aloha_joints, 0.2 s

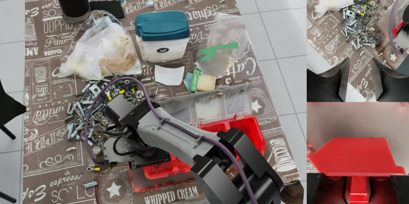R joints 46 119 82 -55 1 -57, 272 -2 15, 0 -3 -100, 98 21 -1, 22. L joints 36 91 88 -74 54 58, 312 309 237, 58 -57 -58, -56 -80 22, 38. Camera -1 -1 868, 45 3 -89, 1 -100 -2
[0.629, 1.586, 1.536, -1.289, 0.935, 1.010, 0.43, 0.798, 2.069, 1.427, -0.952, 0.026, -0.993, 0.25]

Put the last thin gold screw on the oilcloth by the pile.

[0.629, 1.586, 1.536, -1.289, 0.935, 1.010, 0.44, 0.798, 2.047, 1.464, -1.015, 0.020, -0.992, 0.19]
